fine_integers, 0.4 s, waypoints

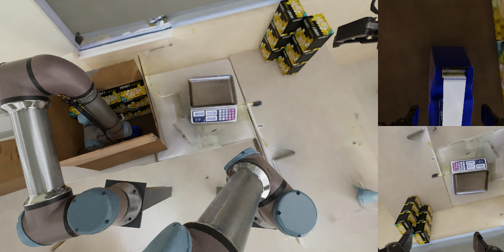R 369 -358 850, 49 -4 -87, 8 100 0, 88. L 381 441 73, 1 -27 -96, 100 6 -1, 87. Camera 73 -7 1187, 30 3 -95, 1 -100 -3
36871,-35754,84955,1133,26246,-234,8760,38108,44062,7307,20028,21386,-2843,8722

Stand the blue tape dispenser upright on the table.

36872,-35755,84960,1133,26245,-235,8760,38117,43884,5249,20028,21384,-2844,4760
